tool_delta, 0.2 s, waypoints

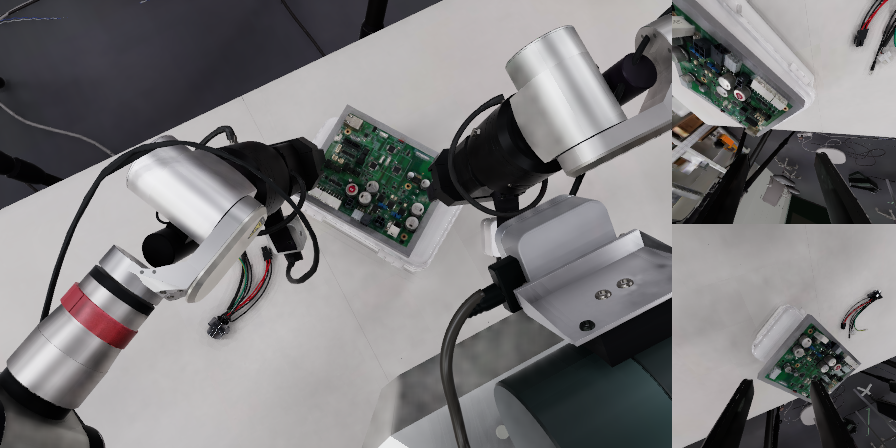R 159 691 181, -20 98 -6, -96 -21 -16, 59. L -62 708 220, 27 87 42, -93 35 -12, 68. Camera 933, 0 98 19, 100 0 0

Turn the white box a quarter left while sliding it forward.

R512495505503499506501 L496507504499500506501
